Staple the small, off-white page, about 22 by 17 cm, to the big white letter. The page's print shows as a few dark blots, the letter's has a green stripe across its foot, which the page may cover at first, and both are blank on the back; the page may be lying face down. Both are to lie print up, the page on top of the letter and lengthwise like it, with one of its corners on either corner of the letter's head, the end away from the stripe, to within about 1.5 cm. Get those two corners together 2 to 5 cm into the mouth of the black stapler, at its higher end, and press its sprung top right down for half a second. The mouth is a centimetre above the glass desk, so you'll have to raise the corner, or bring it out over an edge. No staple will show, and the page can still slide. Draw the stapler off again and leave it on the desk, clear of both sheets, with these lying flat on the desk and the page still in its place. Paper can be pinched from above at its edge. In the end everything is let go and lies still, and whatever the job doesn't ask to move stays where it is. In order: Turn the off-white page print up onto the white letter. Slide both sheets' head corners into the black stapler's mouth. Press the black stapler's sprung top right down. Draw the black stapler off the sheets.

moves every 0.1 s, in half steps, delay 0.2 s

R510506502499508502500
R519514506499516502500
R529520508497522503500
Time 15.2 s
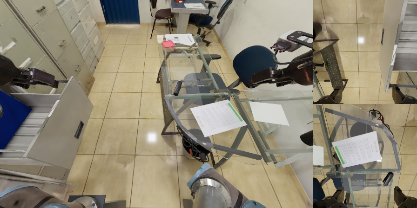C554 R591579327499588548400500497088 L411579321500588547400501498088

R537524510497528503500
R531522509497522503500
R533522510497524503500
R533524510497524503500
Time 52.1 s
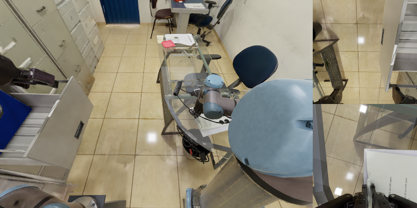C554 R567681354501600500596499529009 L411579321500588547400501498088

R497506501
R497504501
hold
hold
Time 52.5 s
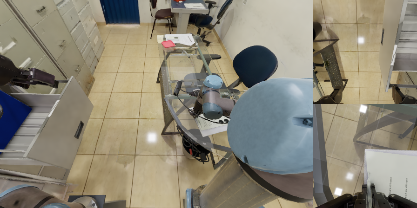C554 R567682354501600500596499529009 L411579321500588547400501498088

hold
R498500499500500500523
R500500500500500500523
R500500500500500500523
R500500500500500500523
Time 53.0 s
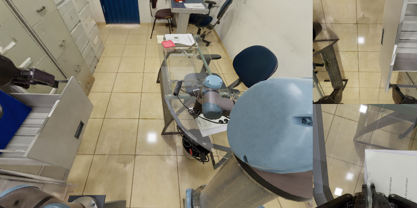C554 R567682354501600500596499529013 L411579321500588547400501498088

R500500500500500500514
hold
hold
hold
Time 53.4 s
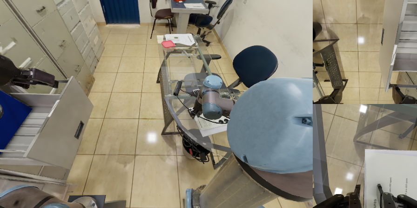C554 R567682354501600500596499529032 L411579321500588547400501498088

hold
hold
hold
hold
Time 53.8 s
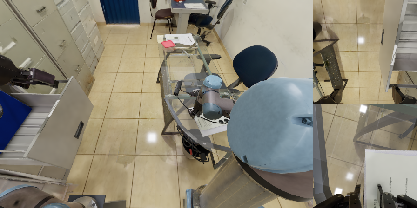C554 R567682354501600500596499529032 L411579321500588547400501498088

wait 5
R498502499
hold
R498504499
R498504499500500500468
R498502499500500500468
R498502499500500500468
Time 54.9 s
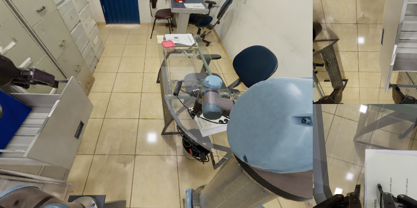C554 R567682354501600500596499529032 L411579321500588547400501498088

hold
R500500500500500500481
R500500500500500500492
R500500500500500500492
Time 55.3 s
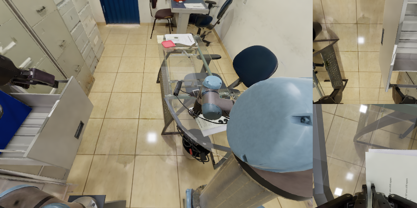C554 R566682354501600500596499529009 L411579321500588547400501498088

R500500500500500500492
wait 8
R505482524499492502492
R509464550499482502492
R509464550499482502492
R508472541499486502492
